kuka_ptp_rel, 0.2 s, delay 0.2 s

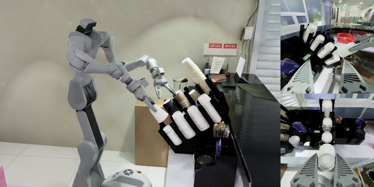R joints 18 -65 -118 -139 106 -4 -59, 399 -100 302, 67 18 -72, 25 -97 0, 67. L joints 75 30 -1 -126 -12 51 -43, 422 100 320, 60 -63 -50, -73 -69 -1, 119. Base. Camera 931 -1700 1018, -35 87 -34, 93 37 0

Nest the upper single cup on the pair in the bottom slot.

R: PTP_REL {A1 -0.48, A2 0.68, A3 -0.01, A4 0.85, A5 -0.10, A6 0.22, A7 0.24}
R: GRIP(66.8)
L: GRIP(120.0)
